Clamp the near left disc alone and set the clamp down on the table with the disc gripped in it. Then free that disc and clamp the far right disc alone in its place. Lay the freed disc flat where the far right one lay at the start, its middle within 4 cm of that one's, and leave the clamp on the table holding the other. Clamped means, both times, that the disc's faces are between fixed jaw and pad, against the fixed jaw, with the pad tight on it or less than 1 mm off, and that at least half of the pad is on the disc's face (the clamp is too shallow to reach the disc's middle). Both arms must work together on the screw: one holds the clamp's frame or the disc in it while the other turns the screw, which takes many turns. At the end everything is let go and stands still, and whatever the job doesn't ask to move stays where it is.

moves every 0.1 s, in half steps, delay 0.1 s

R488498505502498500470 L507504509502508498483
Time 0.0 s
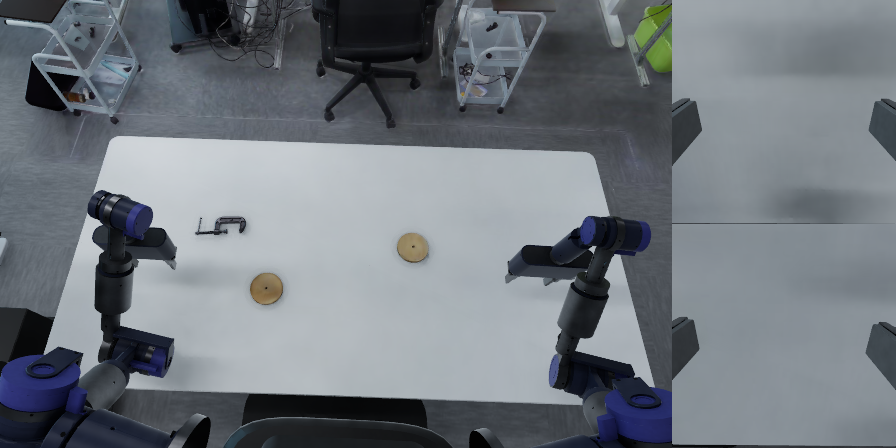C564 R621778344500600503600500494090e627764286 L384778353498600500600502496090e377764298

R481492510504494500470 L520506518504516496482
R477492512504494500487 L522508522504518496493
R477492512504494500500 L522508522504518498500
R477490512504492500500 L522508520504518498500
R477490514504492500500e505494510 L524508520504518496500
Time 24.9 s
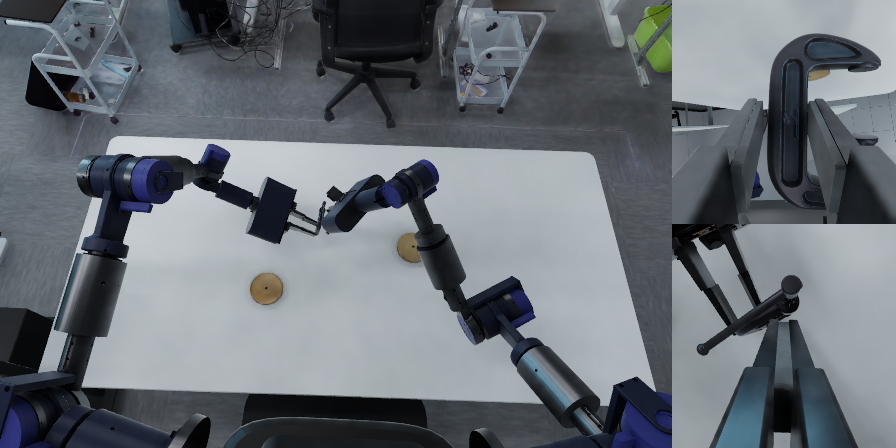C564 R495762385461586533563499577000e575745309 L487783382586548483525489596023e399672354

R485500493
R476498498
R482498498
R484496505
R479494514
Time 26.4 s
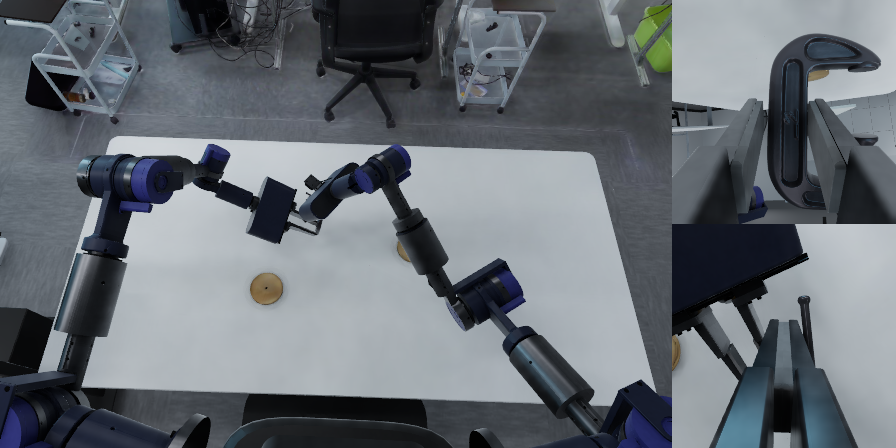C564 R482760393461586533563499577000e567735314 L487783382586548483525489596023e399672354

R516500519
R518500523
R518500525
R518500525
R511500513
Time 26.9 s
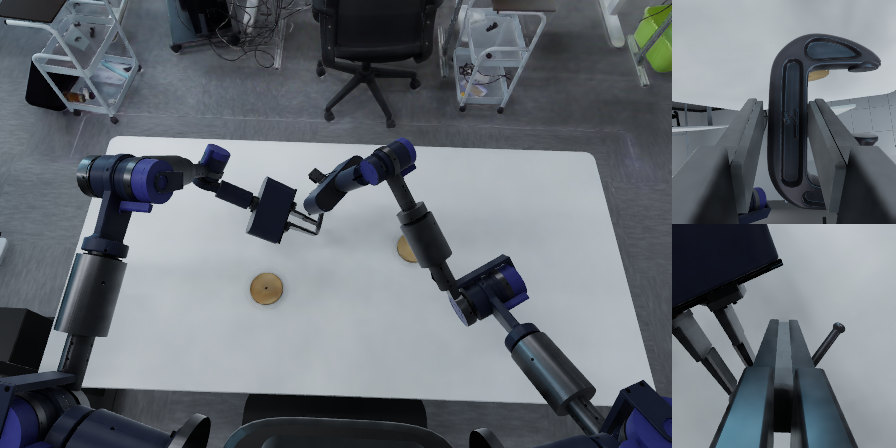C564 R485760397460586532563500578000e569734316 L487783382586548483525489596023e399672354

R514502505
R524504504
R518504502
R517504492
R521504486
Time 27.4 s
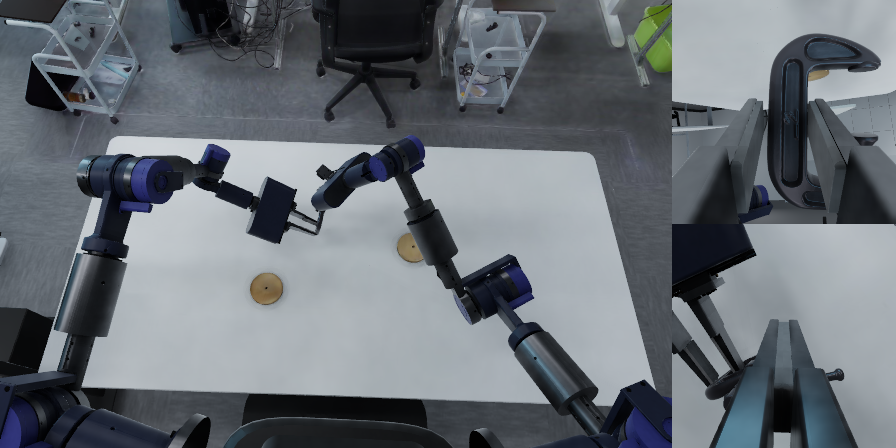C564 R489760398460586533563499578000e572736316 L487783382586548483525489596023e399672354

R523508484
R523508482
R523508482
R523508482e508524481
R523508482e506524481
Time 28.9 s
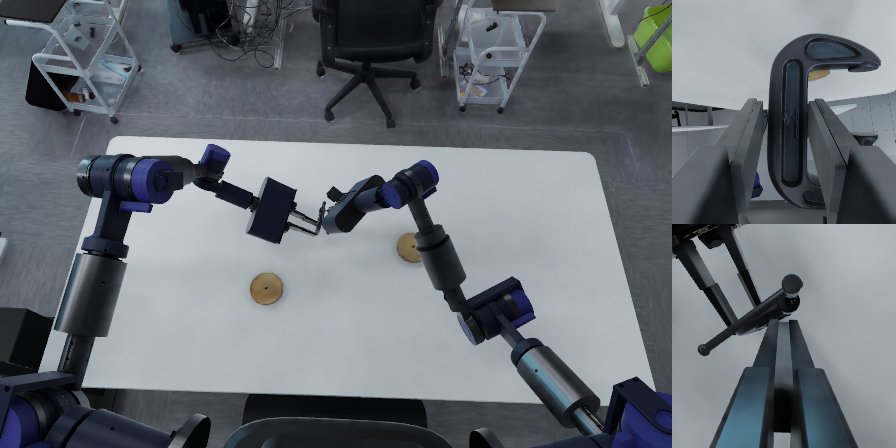C564 R495763385461586533563499577000e575746308 L487783382586548483525489596023e399672354

R473498492
R482498498
R485496507
R481496514
R477494516
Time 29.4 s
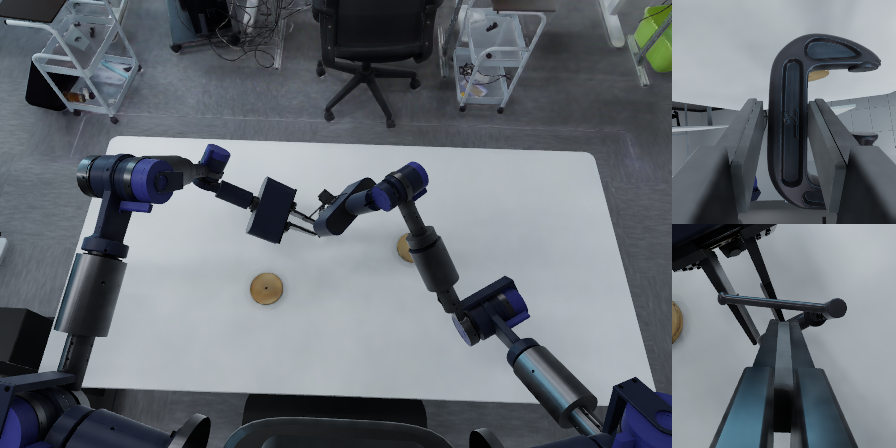C564 R490763384461586533563499578000e572744308 L487783382586548483525489596023e399672354

R477494518e496480518
R477494518e496478518
R477492518
R477492518
R481494514
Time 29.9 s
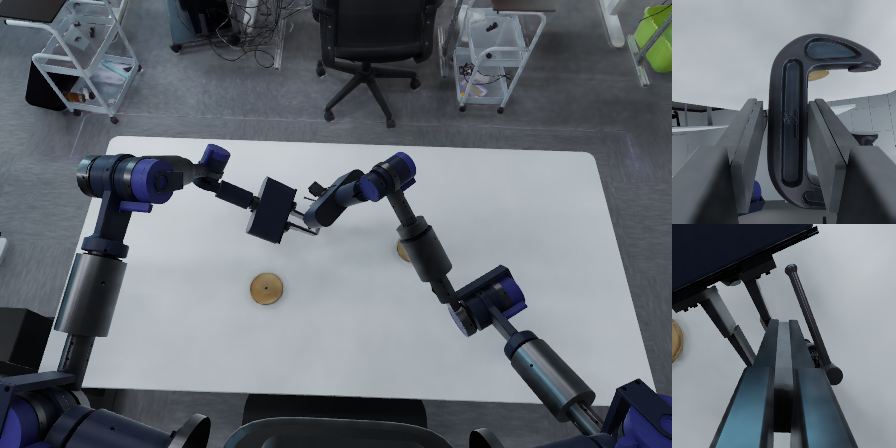C564 R484761388461586533563499578000e569739312 L487783382586548483525489596023e399672354

R490496519
R496496526
R500496518
R507498515
R514500519
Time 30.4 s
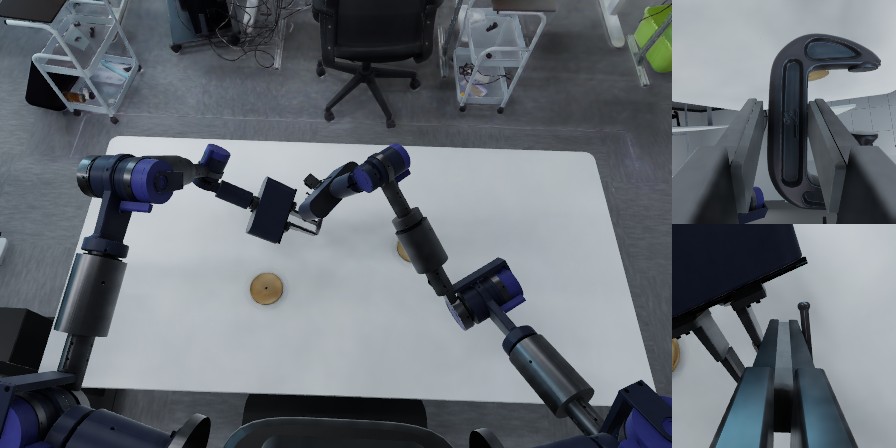C564 R482760393461586533563499578000e567735314 L487783382586548483525489596023e399672354

R518500523
R518500523
R518500523
R511500513
R517502507
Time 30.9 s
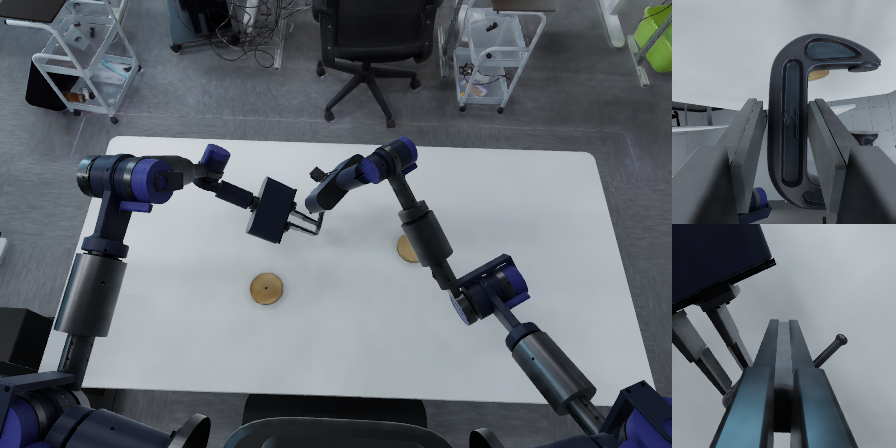C564 R486760398460586532563500578000e569734316 L487783382586548483525489596023e399672354

R524504504
R518502502
R515504493
R521506486
R525508484
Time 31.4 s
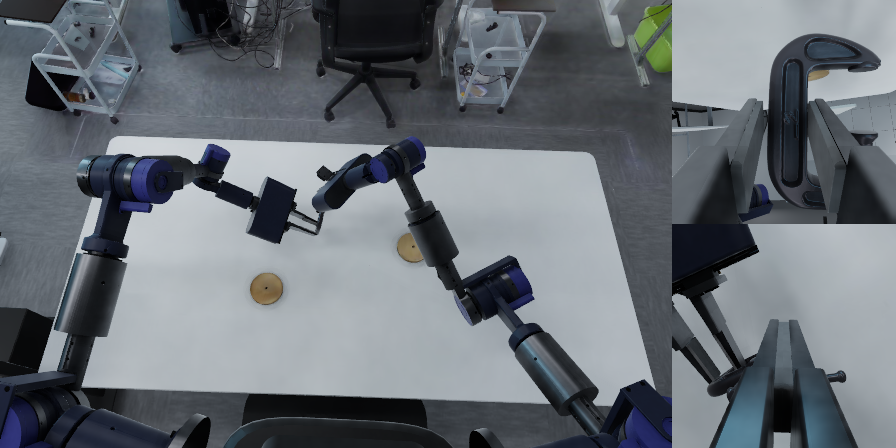C564 R490760398460586533563499578000e572736316 L487783382586548483525489596023e399672354

R523508482
R523508482e508524481
R523508482e506524481
R523508482
R519506486
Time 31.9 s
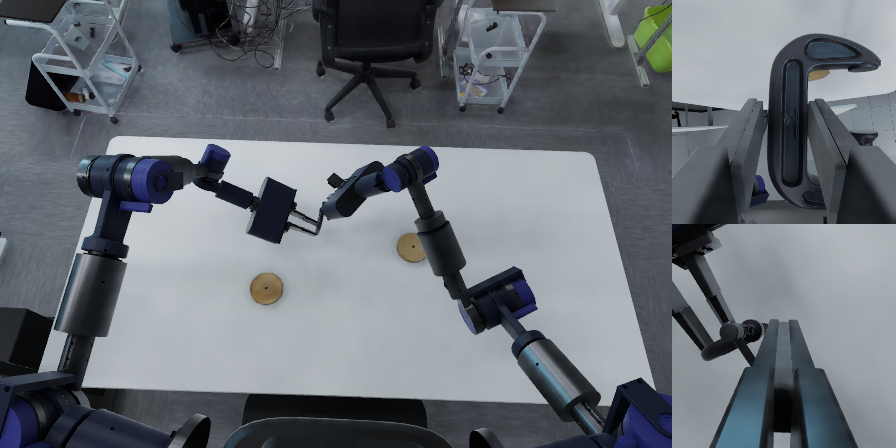C564 R496762394460586533563499577000e575741313 L487783382586548483525489596023e399672354

R510506481
R504506474
R502504482
R495502484
R486502481
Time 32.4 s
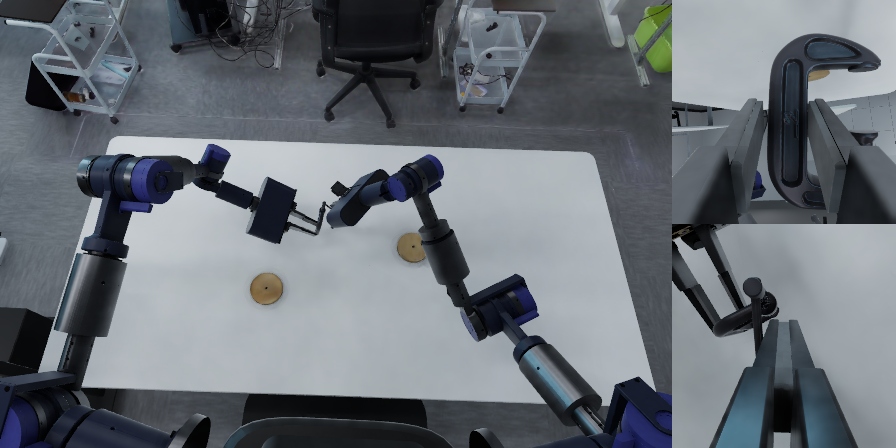C564 R498763389460586533563499578000e576745310 L487783382586548483525489596023e399672354

R482502477
R482502475
R480502476
R477500484
R473498492
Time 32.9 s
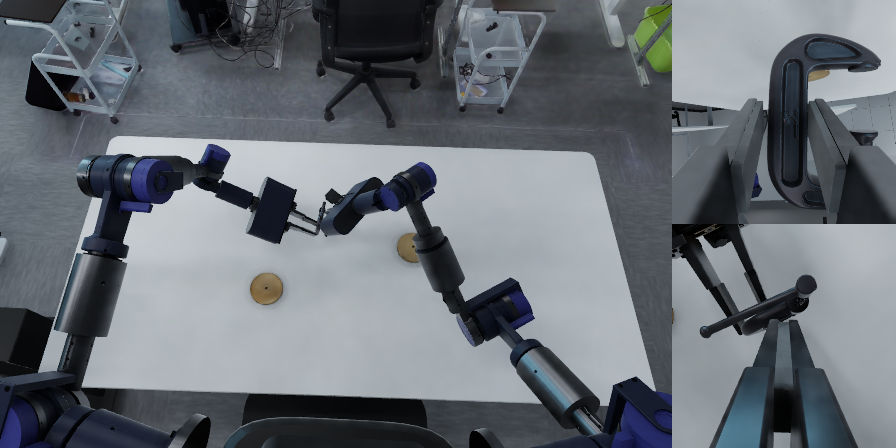C564 R494763384461586533563499577000e574746308 L487783382586548483525489596023e399672354

R482498498
R485496507
R481494514
R477494516
R477494518e496480518
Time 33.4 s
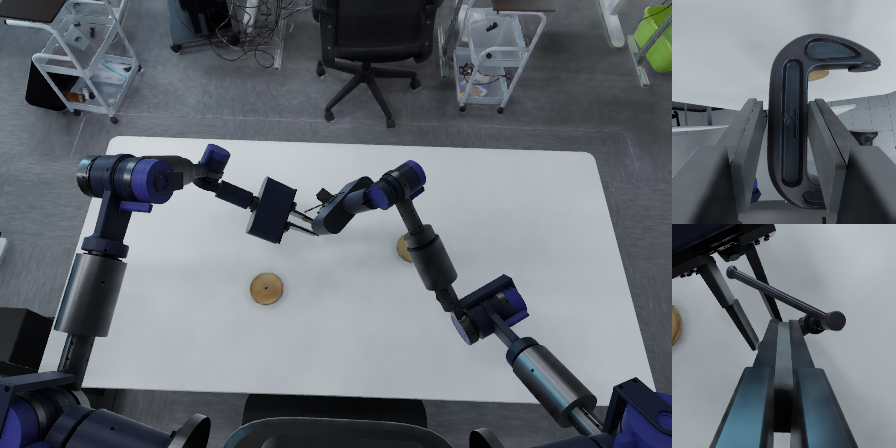C564 R489763385461586533563499578000e571743309 L487783382586548483525489596023e399672354

R477494518e496478518
R477492518
R477492518
R483494514
R492496519
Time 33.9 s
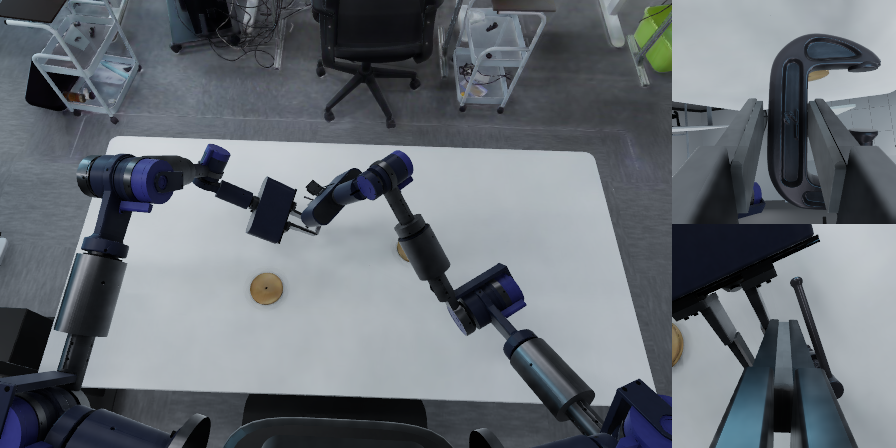C564 R483761389461586533563499578000e568738312 L487783382586548483525489596023e399672354

R496496526
R498496518
R507498515
R514500519
R516500521
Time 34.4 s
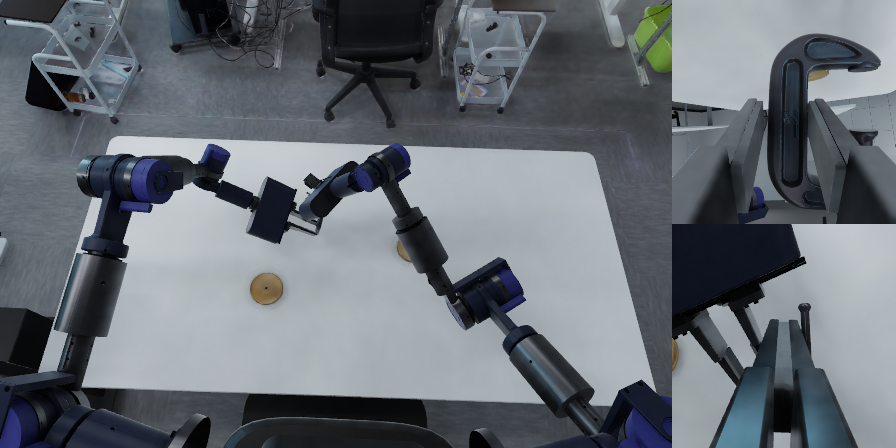C564 R482761394460586532563500578000e568735315 L487783382586548483525489596023e399672354

R518500525
R518500525
R523502514
R529504506
R518502504
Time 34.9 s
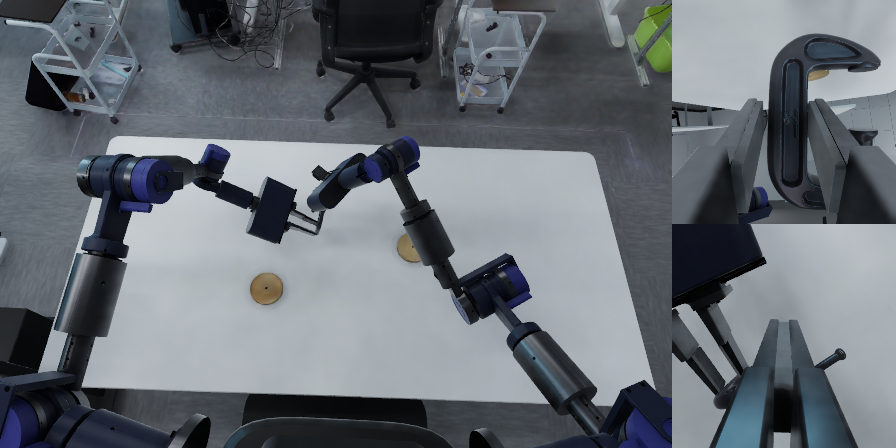C564 R487760399460586533563499578000e570734317 L487783382586548483525489596023e399672354

R516504495
R521506484
R523508482
R523508482
R523508482
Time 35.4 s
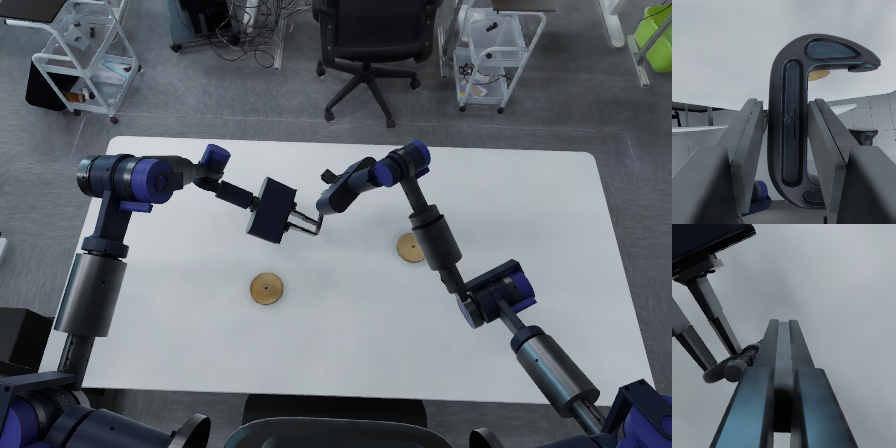C564 R493761396460586533563499578000e574739315 L487783382586548483525489596023e399672354

R525508482
R523508482e506524481
R519506486e503518484
R510506481
R504506476
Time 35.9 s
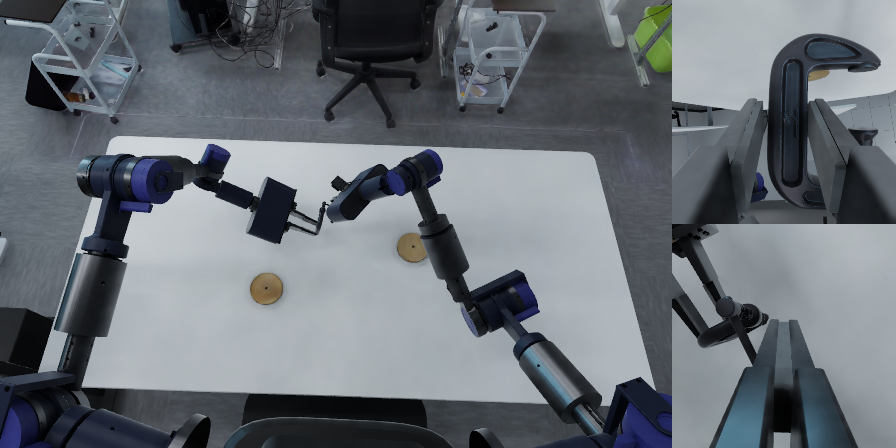C564 R498763392461586533563499577000e576743312 L487783382586548483525489596023e399672354

R502506482
R493502485
R484500479
R482502477
R482502477
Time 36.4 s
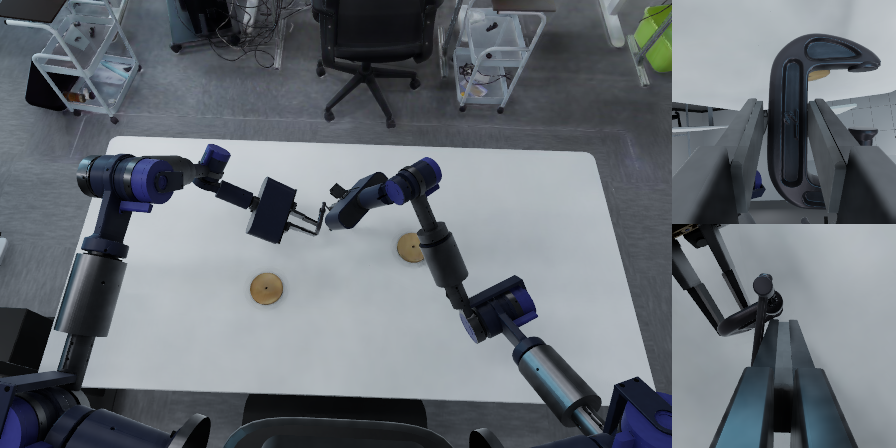C564 R497763388461586533564499577000e576745309 L487783382586548483526489596023e399672354

R482500475
R489500485
R485500493
R478498496
R482500498
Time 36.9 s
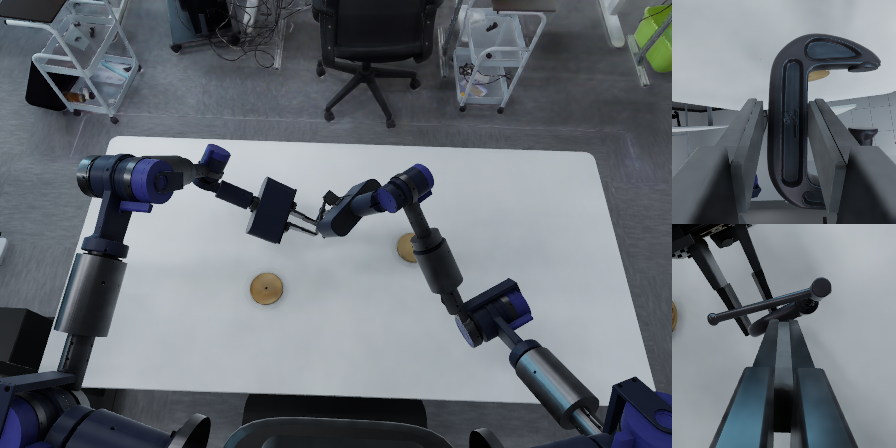C564 R493764383461586533563499577000e574746308 L487783382586548483525489596023e399672354

R483496508
R481494514e497484516
R477492516e496480518
R477494518
R477494518
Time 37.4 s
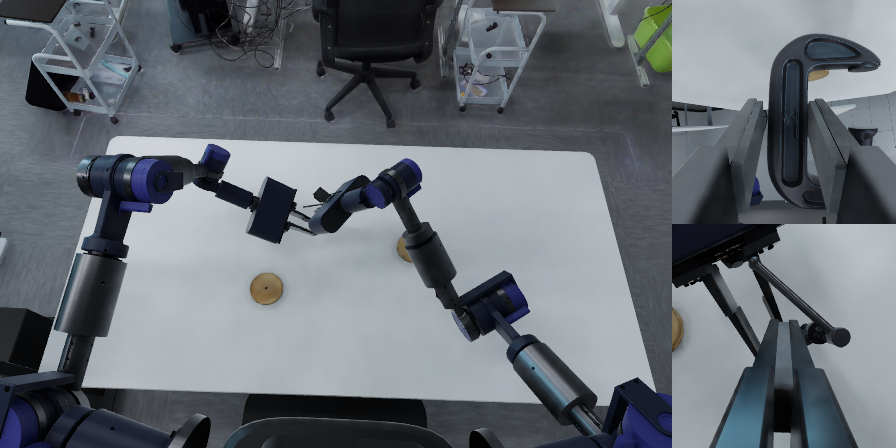C564 R487763385461586533563499578000e571742310 L487783382586548483525489596023e399672354

R479494518
R479494518
R481494514
R489496515
R496496518
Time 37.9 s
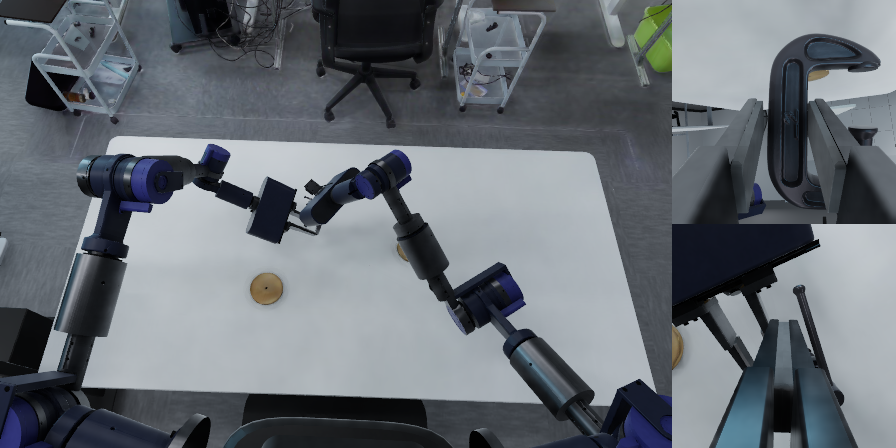C564 R482761390461586533563499577000e568738313 L487783382586548483525489596023e399672354

R498496518
R499498512
R503500510
R507500509
R509500509
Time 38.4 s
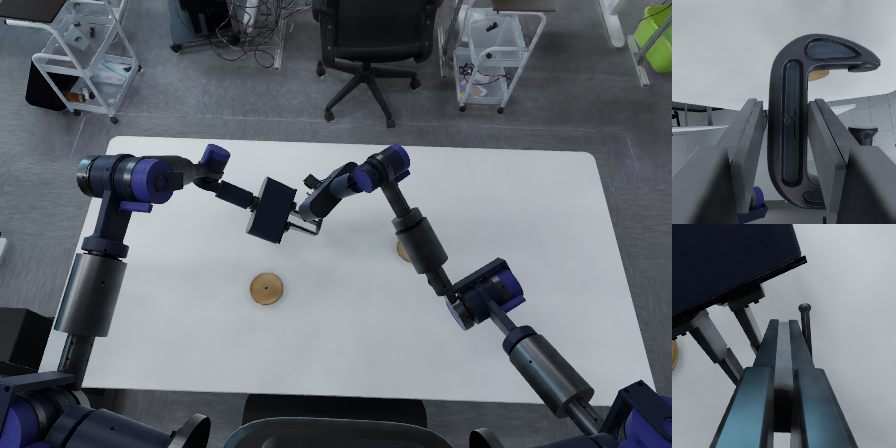C564 R482761393461586533563499578000e567735314 L487783382586548483525489596023e399672354

R509500509
R507500509
R505500508
R505500506
R505500506
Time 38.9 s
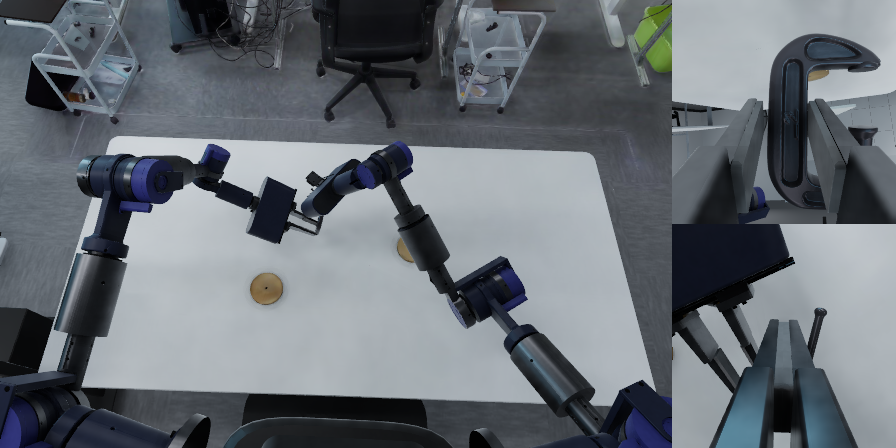C564 R483761395460586532563500578000e568735315 L487783382586548483525489596023e399672354

R505500506
R505500506
R505500506
R505500506
R504500504
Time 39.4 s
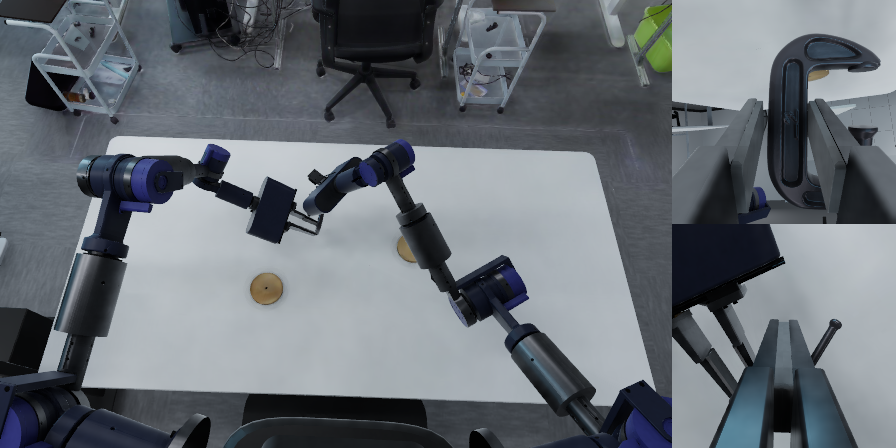C564 R484761396460586532563500578000e568734316 L487783382586548483525489596023e399672354

R502500504
R504500504
R504500504
R502500504
R502500504
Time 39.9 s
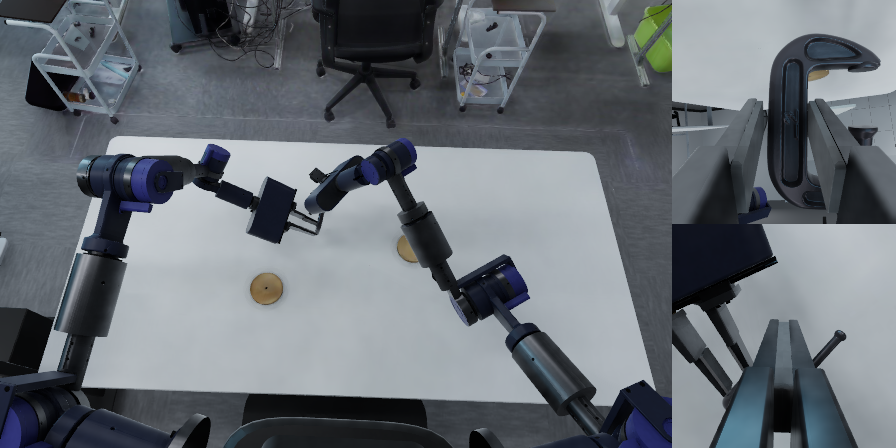C564 R485761397460586532563500578000e569734316 L487783382586548483525489596023e399672354

R504500504
R504500504
R502500504
hold
hold
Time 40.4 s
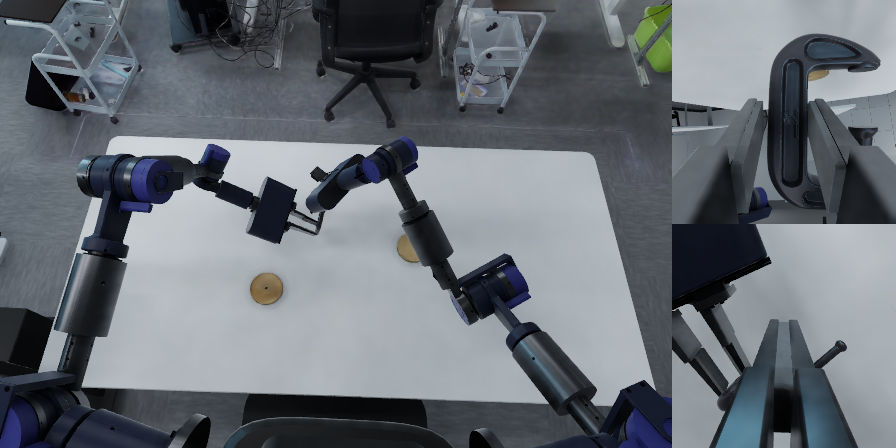C564 R486761398460586532563500578000e569734316 L487783382586548483525489596023e399672354

hold
hold
R512502501
R524504502
R518504502
R515504493
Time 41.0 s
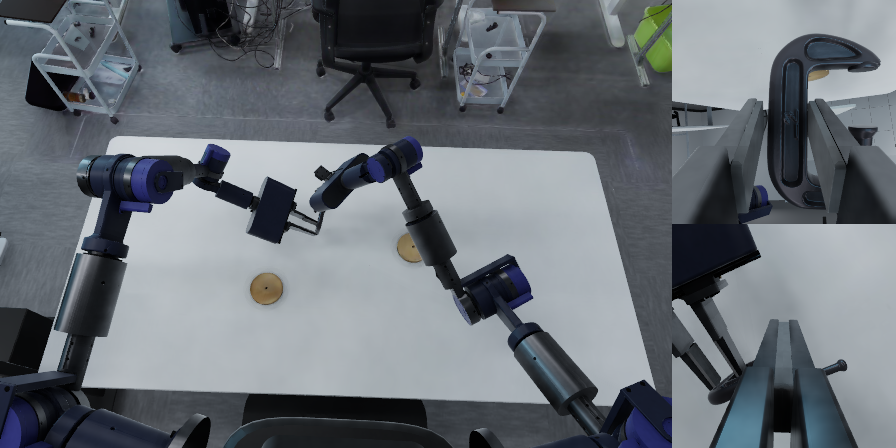C564 R488761399460586533563499578000e571735316 L487783382586548483525489596023e399672354

R519506484
R523508482
R525508482
R525508482
R523508482
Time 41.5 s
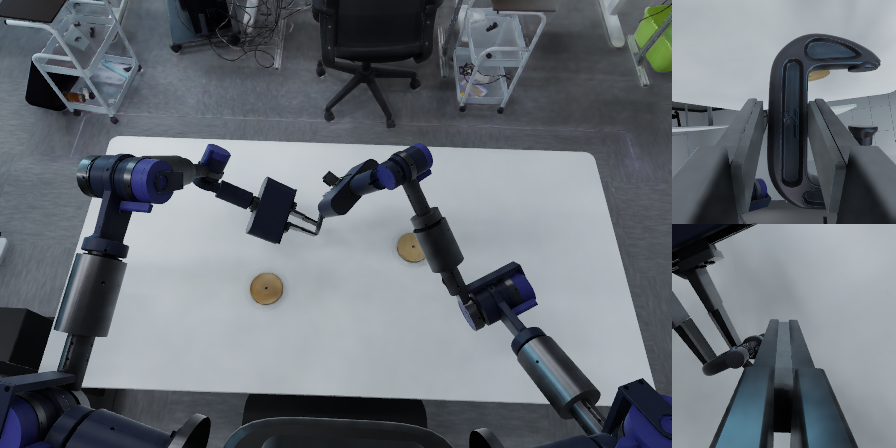C564 R494762395460586533563499578000e574739314 L487783382586548483525489596023e399672354

R521506482e505520484
R517506486e501516486
R510506481
R504504474
R502504482
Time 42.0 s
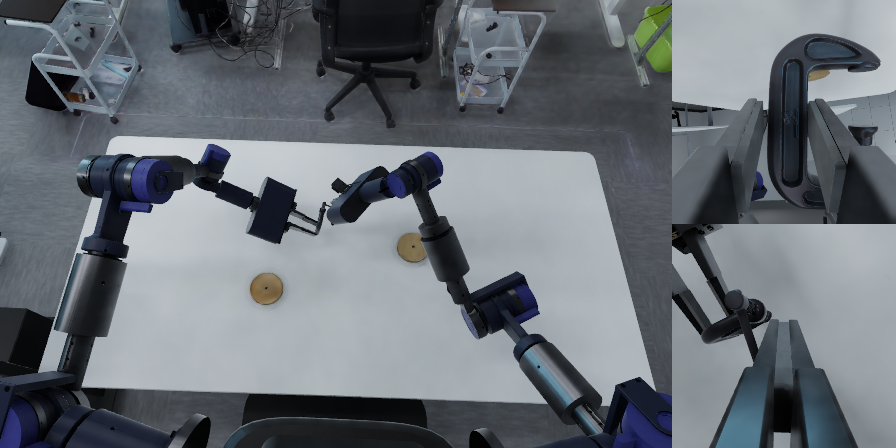C564 R498763391460586533563499578000e577744311 L487783382586548483525489596023e399672354

R493502485
R484500481
R482502477
R482502475
R482502475
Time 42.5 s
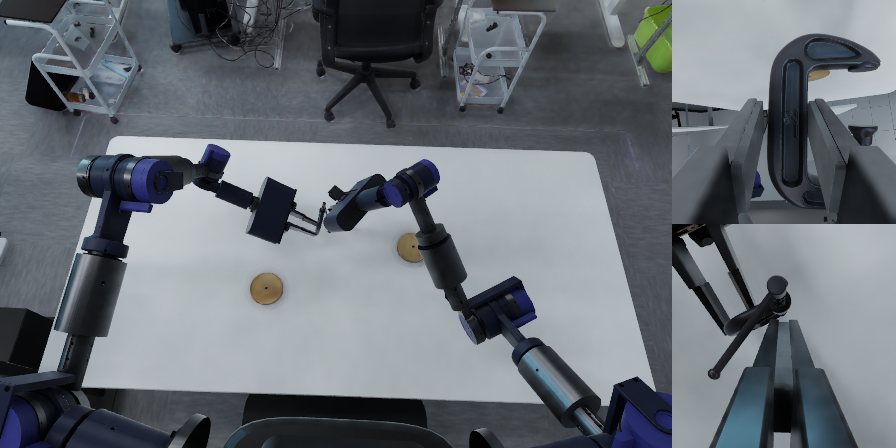C564 R496764386461586533563499577000e576746309 L487783382586548483525489596023e399672354

R477498486
R473498492
R482498496
R484496505
R481496516
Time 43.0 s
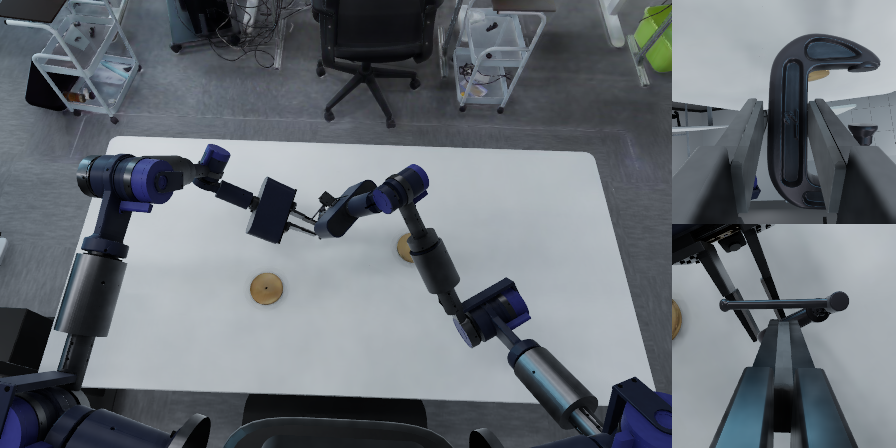C564 R491764383461586533563499578000e572745308 L487783382586548483525489596023e399672354

R477494518
R477494518e492476519
R477492518e492476521
R477492518
R477494518
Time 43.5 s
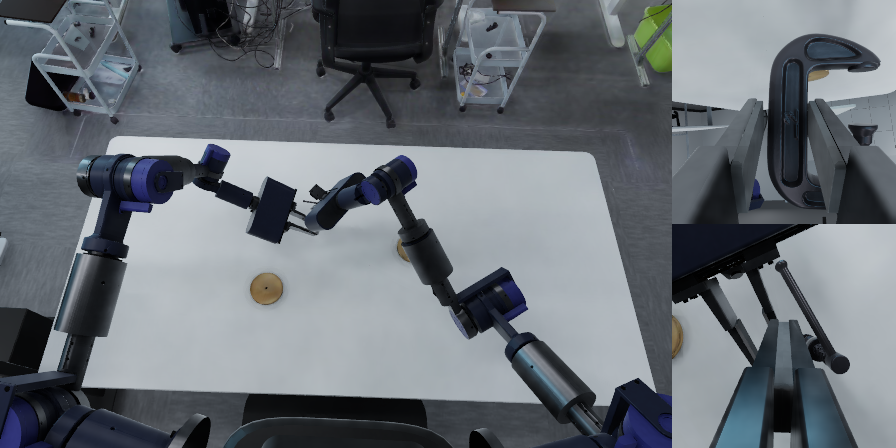C564 R485763387461586533563499578000e570740311 L487783382586548483525489596023e399672354

R481496514
R490494519
R496496524
R498498518
R507498515
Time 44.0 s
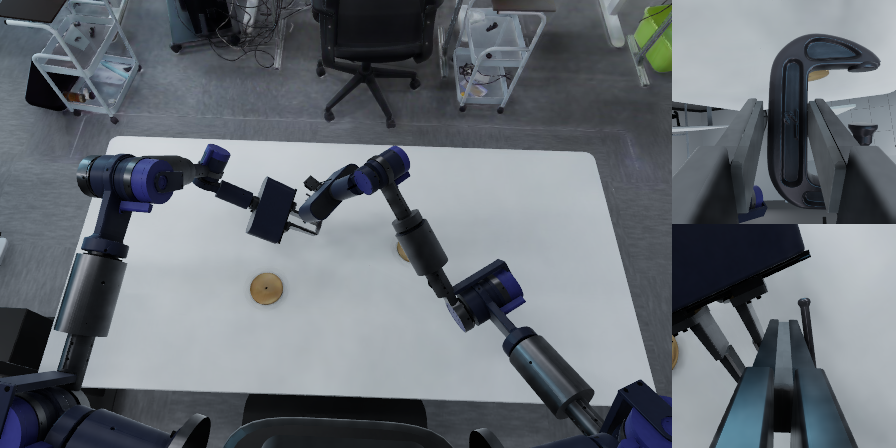C564 R482762392461586533563499577000e567736314 L487783382586548483525489596023e399672354

R516498519
R516498521
R518500523
R518500523
R523502516
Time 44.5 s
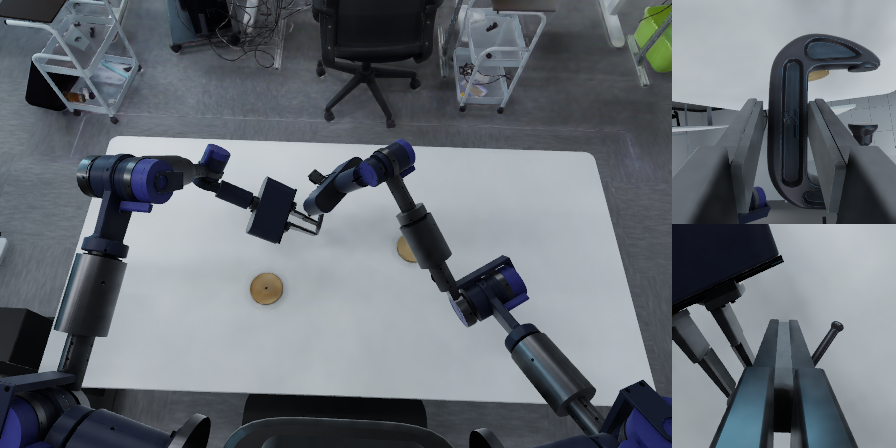C564 R485761397460586532563500578000e569735316 L487783382586548483525489596023e399672354

R527502508
R518502502
R515504493
R519504484
R523508482
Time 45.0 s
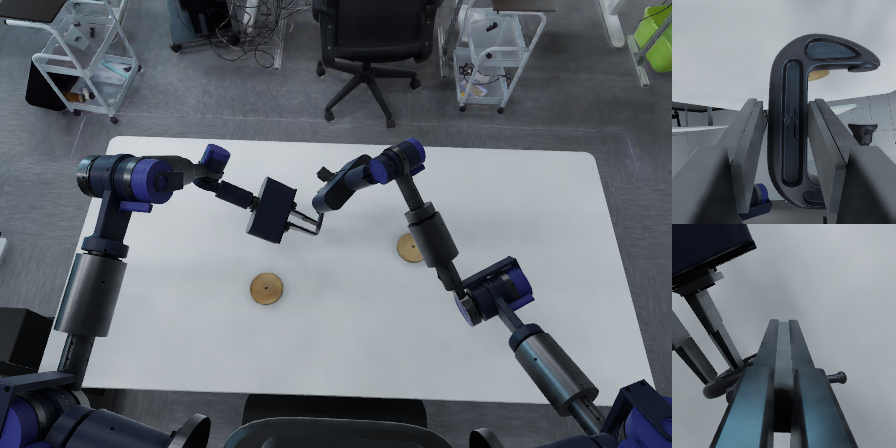C564 R490761398460586533563499578000e572736316 L487783382586548483525489596023e399672354

R523508482
R523508482
R523506482e507520483
R523506482e505520484
R517506485
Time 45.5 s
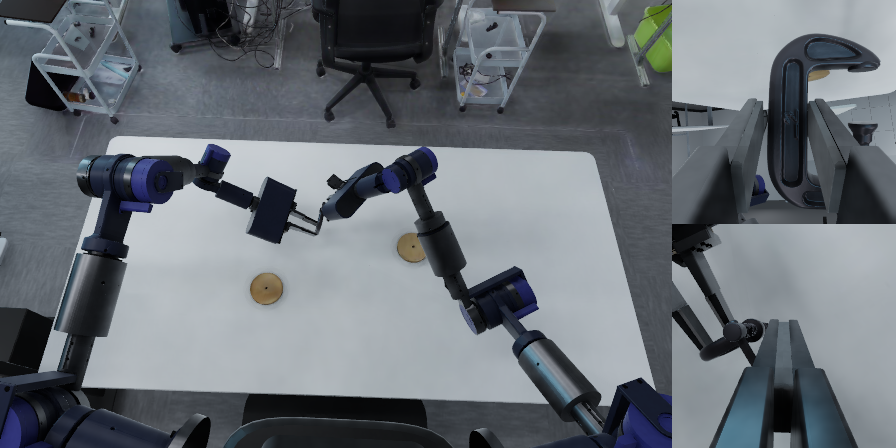C564 R496763394460586533563499577000e576742313 L487783382586548483525489596023e399672354

R510506481
R506504475
R502504482
R493504485
R484502481
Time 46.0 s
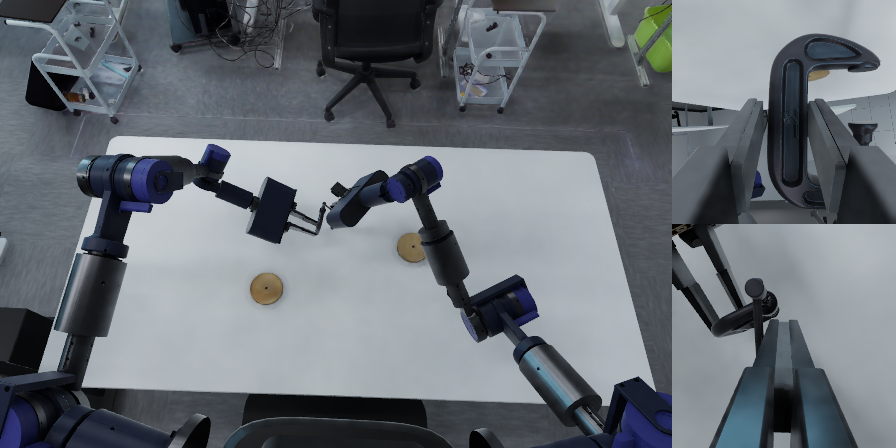C564 R498764389460586533563499578000e577745310 L487783382586548483525489596023e399672354

R482502477
R482500475
R480500476
R477500484
R473498492
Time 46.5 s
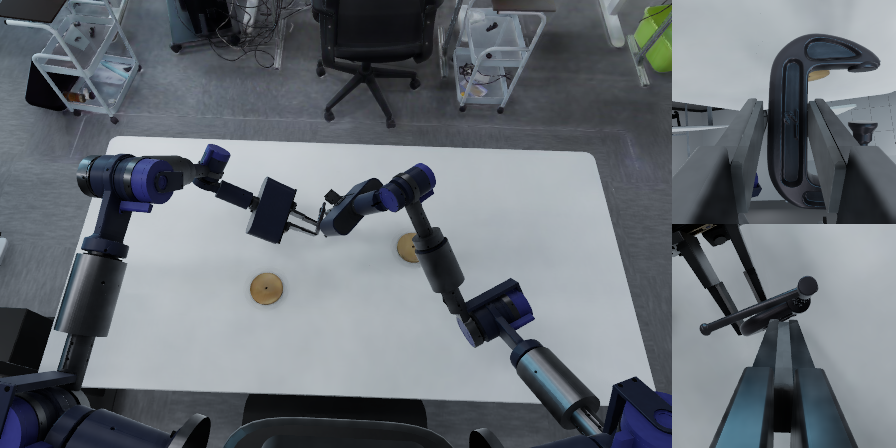C564 R494764384461586533563499577000e574746308 L487783382586548483525489596023e399672354

R482498498
R483496508
R481494514
R477492516e492478519
R477494518e494476521
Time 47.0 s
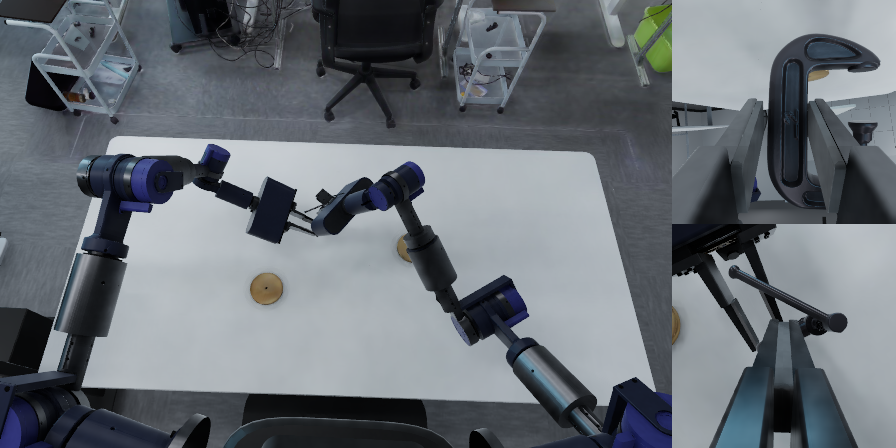C564 R488764385461586533563499578000e571744308 L487783382586548483525489596023e399672354

R478494520
R477492518
R477492518
R481494514
R490496519
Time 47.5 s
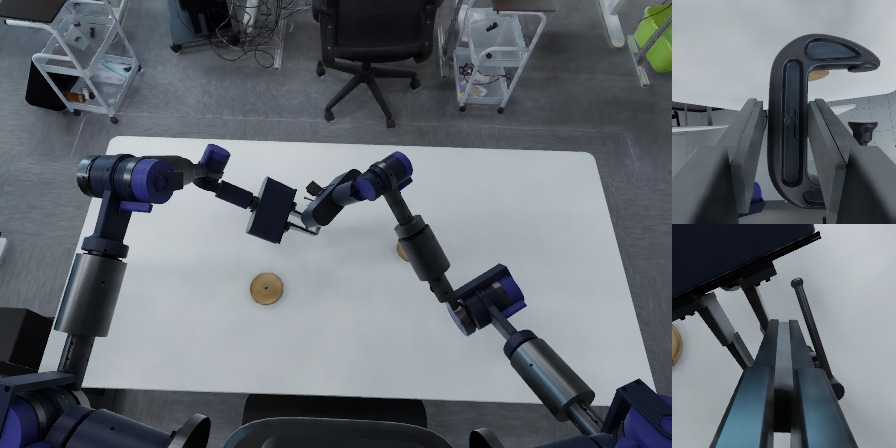C564 R482762390461586533563499578000e568738312 L487783382586548483525489596023e399672354

R496496524
R500496518
R507498515
R514500519
R518500523
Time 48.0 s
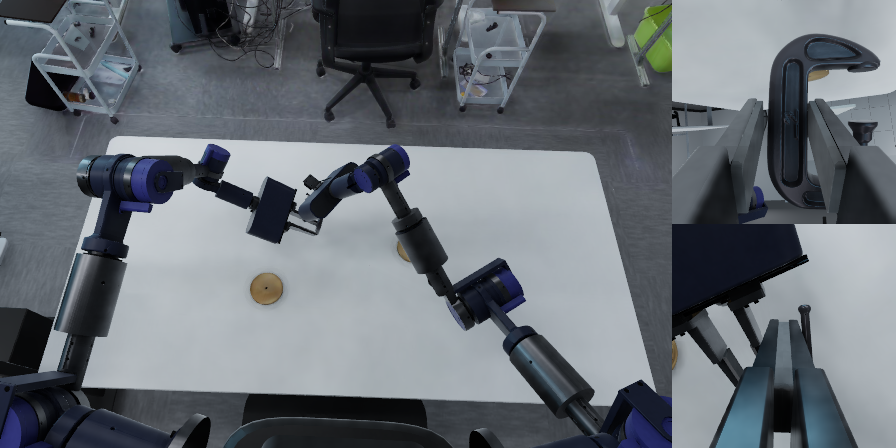C564 R482762394460586532563500578000e567735314 L487783382586548483525489596023e399672354

R518498523
R518498523
R523502514
R527504508
R518502502
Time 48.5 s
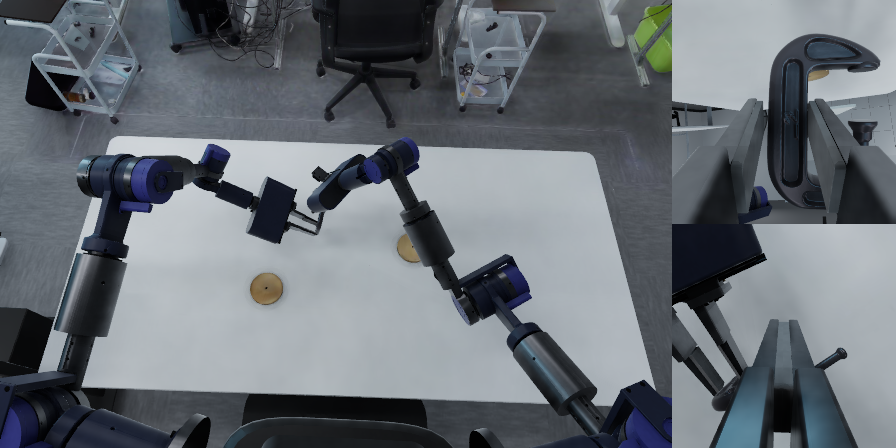C564 R488762399460586533563499578000e571735316 L487783382586548483525489596023e399672354

R515504493
R519506486
R523508482
R525506482
R525508482
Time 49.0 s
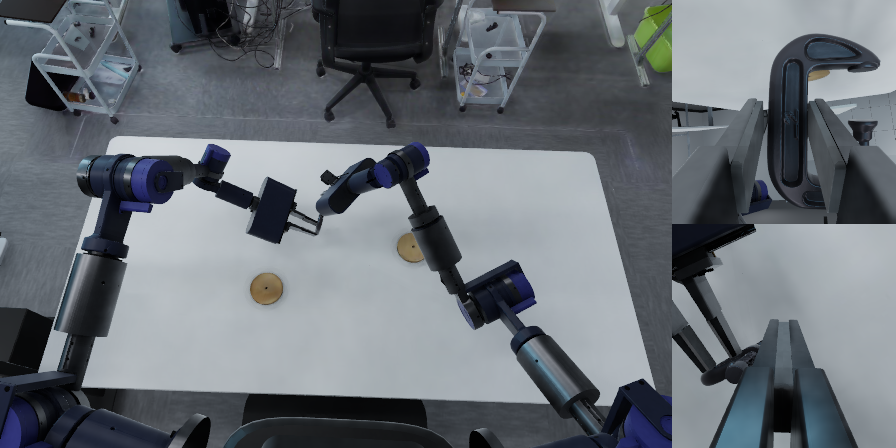C564 R492762396460586533563499578000e574739315 L487783382586548483525489596023e399672354

R523508482e507522483
R523508482e504520482
R517506485
R508504481
R504504476
